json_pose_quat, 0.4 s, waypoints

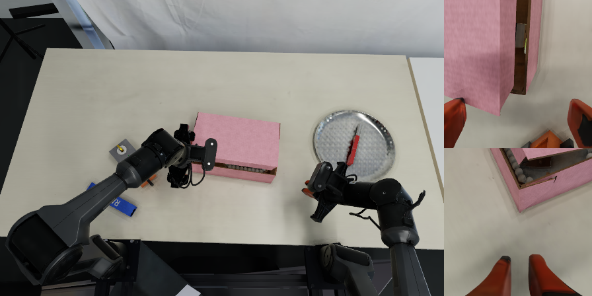R 178 -227 139, 27 47 -84, 86 -51 -1, 17. L 259 107 134, 24 -6 -97, -96 12 -24, 87. Camera -5 -2 885, 37 1 -93, 2 -100 0
{"right": {"position": [0.178, -0.227, 0.139], "rotation": [0.145, -0.833, -0.475, -0.246], "gripper": 0.017}, "left": {"position": [0.259, 0.107, 0.134], "rotation": [0.069, -0.657, 0.744, -0.103], "gripper": 0.087}}

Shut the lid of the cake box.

{"right": {"position": [0.178, -0.227, 0.146], "rotation": [0.145, -0.824, -0.484, -0.254], "gripper": 0.018}, "left": {"position": [0.248, 0.102, 0.082], "rotation": [0.043, -0.650, 0.755, -0.072], "gripper": 0.088}}
